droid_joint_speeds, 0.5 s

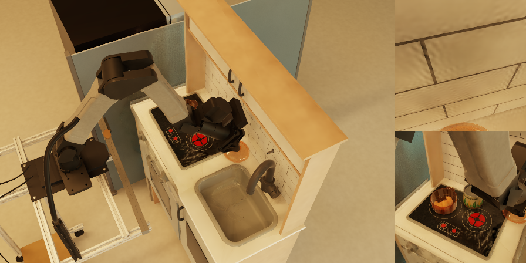R joints -14 127 63 26 0 0, 485 -124 29, 75 -20 -63, -25 -97 1, 20. Camera 24 -766 1139, 27 54 -80, 89 -45 0

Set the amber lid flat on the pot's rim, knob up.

[0.00, -0.33, -0.27, -0.02, -0.01, 0.00, 0.92]
